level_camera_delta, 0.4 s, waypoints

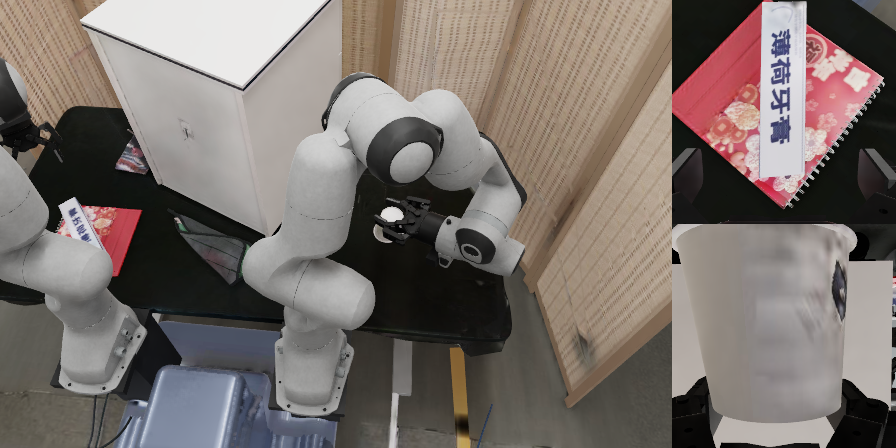R 118 1023 733, -81 21 55, -56 -1 -83, 51. L -734 995 847, 27 88 -38, -82 0 -57, 85. Camera 1200, 0 83 56, 100 0 0

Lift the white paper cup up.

R502392508500488500499 L500500500500500500501
